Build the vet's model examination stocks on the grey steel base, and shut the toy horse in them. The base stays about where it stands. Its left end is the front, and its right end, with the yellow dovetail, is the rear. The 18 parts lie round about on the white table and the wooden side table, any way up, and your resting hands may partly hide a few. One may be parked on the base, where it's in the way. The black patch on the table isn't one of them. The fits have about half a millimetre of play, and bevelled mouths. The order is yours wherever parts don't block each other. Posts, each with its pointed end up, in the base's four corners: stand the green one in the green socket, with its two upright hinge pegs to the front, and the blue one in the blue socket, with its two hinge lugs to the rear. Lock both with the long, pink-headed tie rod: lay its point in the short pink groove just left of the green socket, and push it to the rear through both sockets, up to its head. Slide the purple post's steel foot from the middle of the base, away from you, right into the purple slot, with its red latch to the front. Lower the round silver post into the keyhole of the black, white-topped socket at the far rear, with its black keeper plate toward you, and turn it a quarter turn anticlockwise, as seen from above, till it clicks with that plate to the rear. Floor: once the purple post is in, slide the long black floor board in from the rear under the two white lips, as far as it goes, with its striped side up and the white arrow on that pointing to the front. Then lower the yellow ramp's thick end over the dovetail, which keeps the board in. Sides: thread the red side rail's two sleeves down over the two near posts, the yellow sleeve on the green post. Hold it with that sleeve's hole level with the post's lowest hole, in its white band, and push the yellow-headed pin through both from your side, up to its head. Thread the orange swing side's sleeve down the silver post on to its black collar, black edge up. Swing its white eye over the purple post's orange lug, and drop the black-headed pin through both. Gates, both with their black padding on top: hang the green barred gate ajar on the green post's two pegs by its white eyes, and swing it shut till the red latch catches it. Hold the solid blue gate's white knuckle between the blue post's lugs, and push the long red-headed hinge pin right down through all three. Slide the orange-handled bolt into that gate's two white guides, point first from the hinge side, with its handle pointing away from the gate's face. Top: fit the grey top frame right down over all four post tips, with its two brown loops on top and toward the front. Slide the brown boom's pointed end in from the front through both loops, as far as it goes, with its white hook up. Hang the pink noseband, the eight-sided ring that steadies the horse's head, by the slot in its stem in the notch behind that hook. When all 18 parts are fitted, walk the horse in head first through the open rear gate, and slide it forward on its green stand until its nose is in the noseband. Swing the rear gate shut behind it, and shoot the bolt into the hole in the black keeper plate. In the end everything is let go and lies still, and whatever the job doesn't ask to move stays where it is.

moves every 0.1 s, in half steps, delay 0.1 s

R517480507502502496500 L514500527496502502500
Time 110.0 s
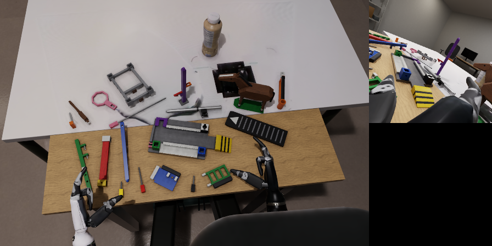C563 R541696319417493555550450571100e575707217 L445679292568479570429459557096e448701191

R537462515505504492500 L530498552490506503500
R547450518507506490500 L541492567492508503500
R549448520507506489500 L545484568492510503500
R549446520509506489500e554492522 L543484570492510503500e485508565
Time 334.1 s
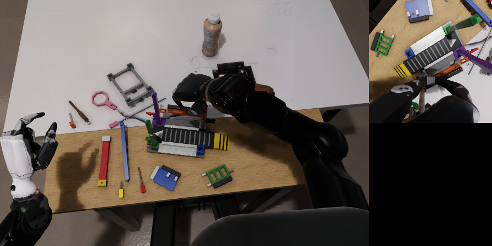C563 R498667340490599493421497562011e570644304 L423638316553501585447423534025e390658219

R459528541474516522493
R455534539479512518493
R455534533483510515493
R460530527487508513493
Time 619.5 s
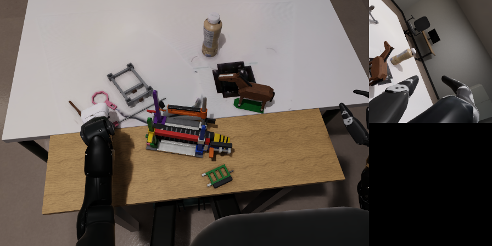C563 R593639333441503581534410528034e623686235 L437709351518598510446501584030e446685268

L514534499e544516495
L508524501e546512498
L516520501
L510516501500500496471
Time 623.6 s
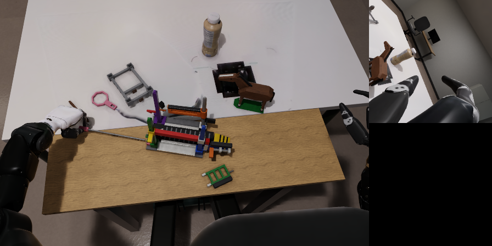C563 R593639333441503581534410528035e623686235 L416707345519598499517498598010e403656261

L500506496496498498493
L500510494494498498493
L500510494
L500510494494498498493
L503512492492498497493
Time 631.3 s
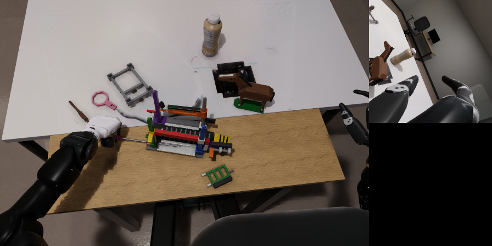C563 R593639333441503581534410528035e623686235 L445710338516599495515502599010e407663260

L520500498
L514500497
L516500497e514522497
L518500497e516528495
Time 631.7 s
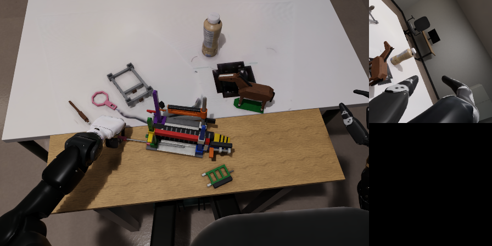C563 R593639333441503581534410528035e623686235 L447710338515599495514503599010e408665260

L522502496
L524500496
L500500500500500500493
hold
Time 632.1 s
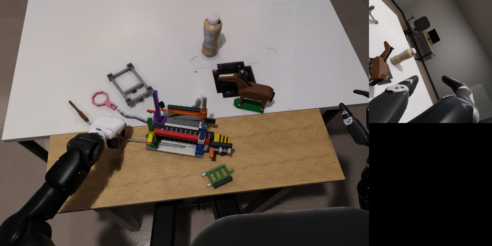C563 R592639333441503581534410528035e623686235 L448710338514599496513502599010e410667259

hold
hold
hold
L506502500500502498493
L510504503500506494493
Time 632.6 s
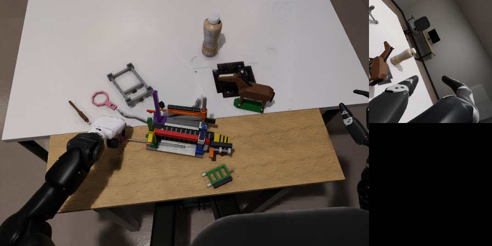C563 R592639333441503581534410528035e623686235 L448710338515599496514502599010e410667259

L512504501500504496493
L512502499
L514502499e516522497
L512502497e518524495
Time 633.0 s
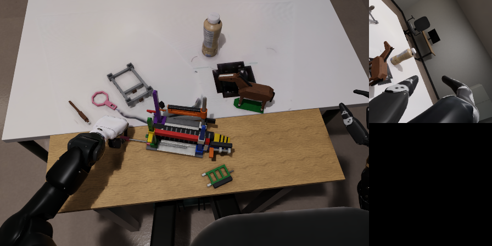C563 R592639333441503581534410528035e623686235 L450711338516599495516502599010e411669259

L518502495
L514502497
L512502497
L510502497
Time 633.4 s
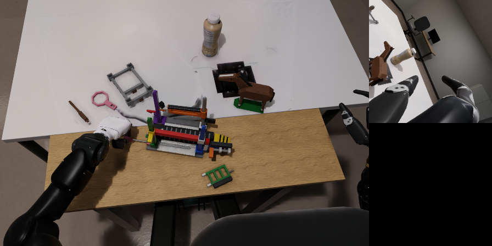C563 R592639333441503581534410528035e623686235 L453711337517599496516502599010e414672259

L510502497e518524495
L510502499e520526496
L512504497
L504502498
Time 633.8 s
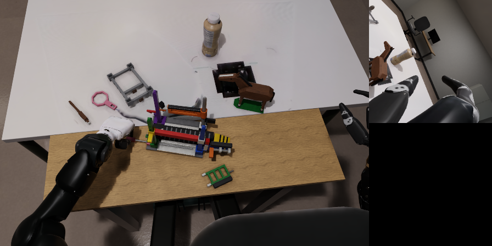C563 R592639333441503581534410528035e623686235 L455711337517598495516502599010e415674259

hold
Le510512495
Le510512495
hold
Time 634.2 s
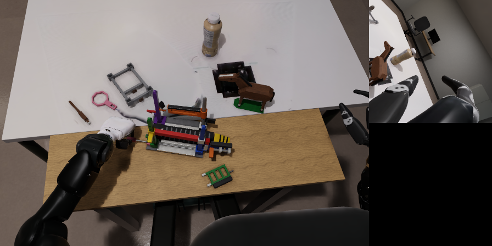C563 R593639333441503581534410528035e623686235 L455711337517598495516502599010e416675259

hold
hold
L502500498
L508500499
L512500497
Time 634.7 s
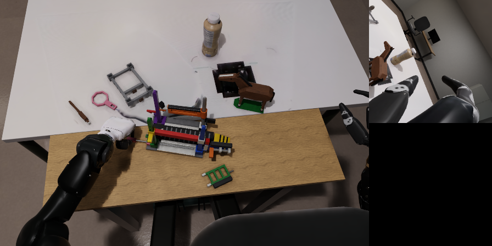C563 R593639333441503581534410528035e623686235 L455711337516599496516502599010e417676259

L514500497
L514502497e522522498
L514502497e524524496
L518502495
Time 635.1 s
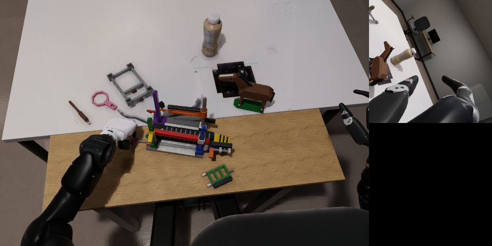C563 R593639333441503581534410528035e623686235 L457711337516599496515502599010e419678259

L518500495
L522500496
L522502496
L518502495e522518498
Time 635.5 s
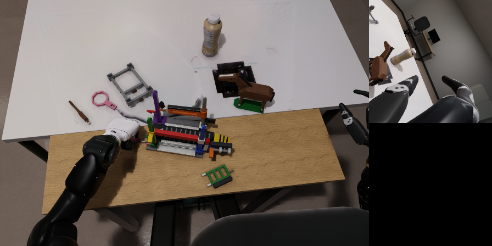C563 R593639333441503581534410528035e623686235 L460711336516599496515502599010e422680258

L516500495e522520498
L516502495
L514500497
L514500497
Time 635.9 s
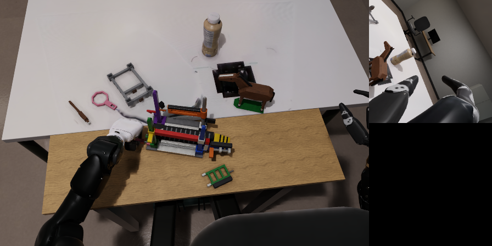C563 R593639333441503581534410528035e623686235 L462711336516599496515502599010e424682258

L514500495
L516500495
L516502495e520514498
L512502497e518514497
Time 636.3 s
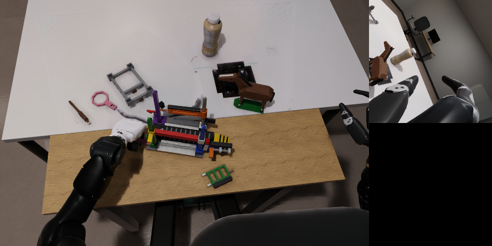C563 R592639333441503581534410528035e623686235 L464711335516599496515502599010e426683259

L508502497
L508502497
L508502497
L506502496
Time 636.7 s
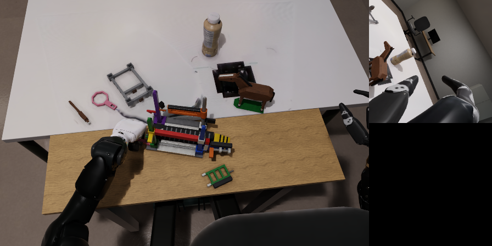C563 R592639333441503581534410528035e623686235 L464711335516599496515502599010e427684258

L508502497
L506502496
L500500500500500500493
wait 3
L500500500500500500525
L500500500500500500525
L500500500500500500516
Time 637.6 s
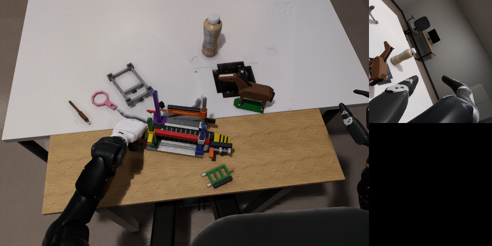C563 R592639333441503581534410528035e623686235 L465711335517598495515502599024e427684258

L494498504502498502505
L494496504
L494498504
L494498504
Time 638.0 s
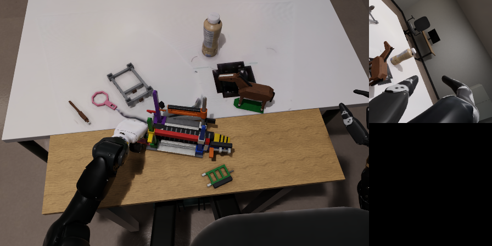C563 R592639333441503581534410528035e623686235 L465711335516599496515502599025e427684258

L494484502
L494470502
L494458506
L494454506
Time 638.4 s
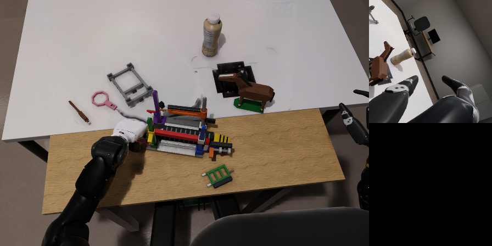C563 R592639333441503581534410528035e623686235 L464706335516599495515503599025e427683259

L496470506
L496486504
hold
hold
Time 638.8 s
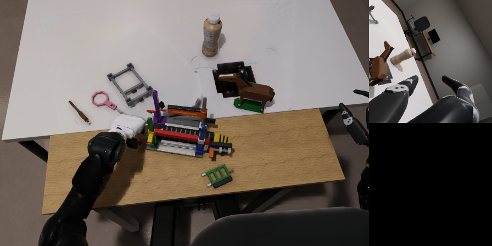C563 R592639333441503581534410528035e623686235 L464703335516599496515501599025e426681261

hold
R481520492494496494500
R459540483487494487500
R451550480483492485500
R454552478485492485500
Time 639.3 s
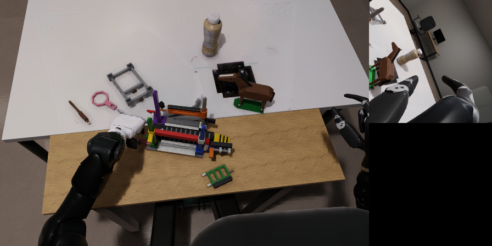C563 R585646330438513578525410535035e623686233 L464703335516599496515502599026e426681261

R454554476485492483500
R454554476483492485500
R456554478483492485463
R454556478485490483463e489512483
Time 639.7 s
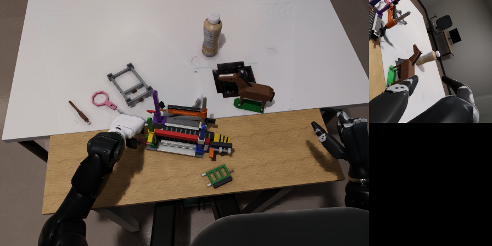C563 R576656326436528572513412545005e623687229 L464703335516599496515502599026e426681261

R455554480487490485494e483516485
R453552480487490487500
R449554482487488485500
R453552484489490485500
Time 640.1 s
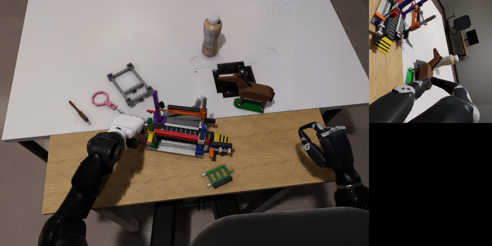C563 R567666322435540564499415552000e621689228 L464703335516599496515502599026e426681261

R453552484489488485500e480516496
R449554484489486485500e476520500
R451550486491486487500
R451552486491488487500
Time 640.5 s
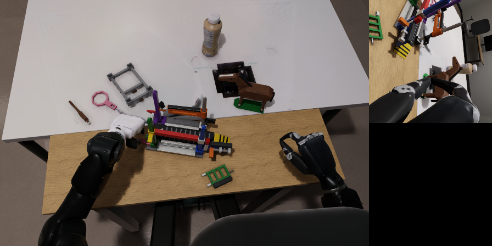C563 R557677319435552556485419557000e619690228 L464703335516599496515502599026e426681261

R451552486491486485500
R451550484489486487500
R451548484489488489500e475518506
R447548482487488489500e469522506
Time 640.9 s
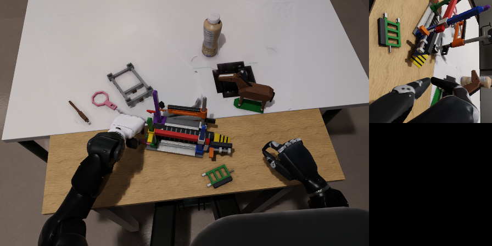C563 R548687315436562546472426561000e616692230 L464703335516599496515502599026e426681261

R447546480485488491500
R445542480485488493500
R445540480483488493500
R445538480483488493500
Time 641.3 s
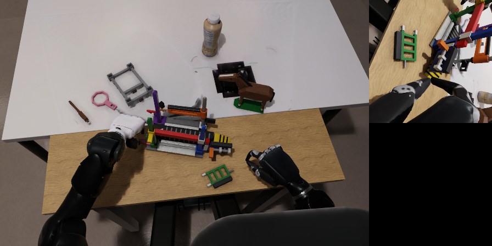C563 R538696310437571532462436567000e611696231 L464703335516599496515502599026e426681261

R449540480487488489500e459522511
R451544480489486487500e457522509
R455540482489488489500
R471526490494492494500
